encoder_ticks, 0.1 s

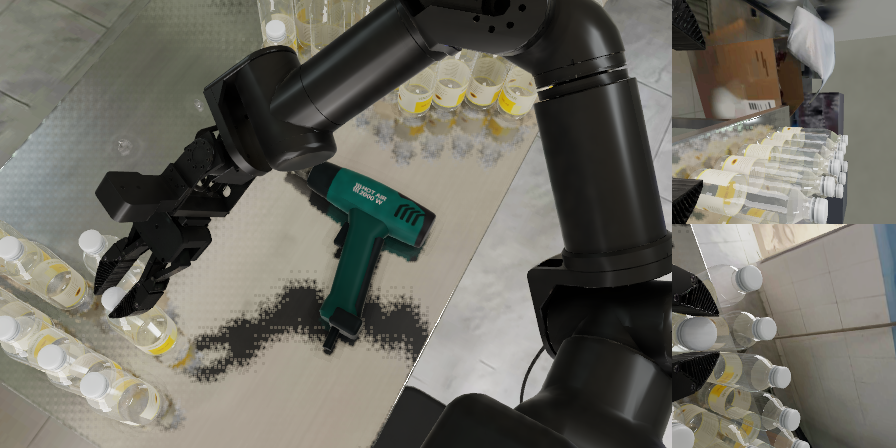R joints 49 -143 -32 -107 -102 -5 17, 520 -23 238, 30 76 -57, 93 -38 -1, 32. L joints 45 12 5 -147 12 22 -2, 373 220 129, 95 -15 -27, -16 -99 1, 105. Camera 166 24 1007, 19 -33 -92, -86 -50 0
2609,426,1685,835,892,1994,2244,32,2558,2183,2109,376,2180,2302,2027,105

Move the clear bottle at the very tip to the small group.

2608,403,1699,842,880,1976,2231,20,2558,2183,2109,376,2180,2302,2027,105
